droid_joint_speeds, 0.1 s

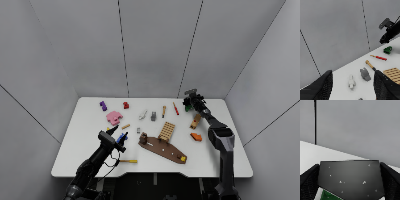R joints 8 136 -106 -38 15 21, 635 -262 104, 80 -4 -60, 17 -94 29, 68. L joints -10 45 -19 49 -23 -31, 265 183 284, 86 -49 -12, -51 -83 -22, 49. Camera -101 59 970, 63 -2 -77, 0 -100 2

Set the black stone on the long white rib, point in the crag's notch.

[0.08, -0.11, 0.19, -0.24, -0.29, -0.19, 0.72, 0.15, 0.50, -0.20, 0.50, -0.47, -0.39, 0.51]
